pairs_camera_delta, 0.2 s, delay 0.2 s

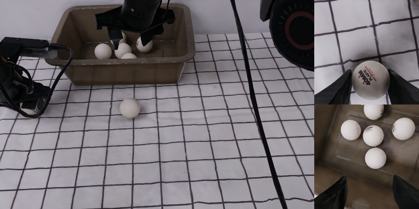R -54 -130 584, -23 35 91, 94 -16 30, 50. L -256 2 589, 8 43 90, 99 9 -13, 39. Camera 443, -3 -69 -73

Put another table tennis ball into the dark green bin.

R: position x=+2 y=+19 z=-38 rotation rx=+2.3 ry=-5.0 rz=-9.1 grip=-1 | L: position x=+2 y=-10 z=-5 rotation rx=+0.3 ry=-0.1 rz=-0.3 grip=-5
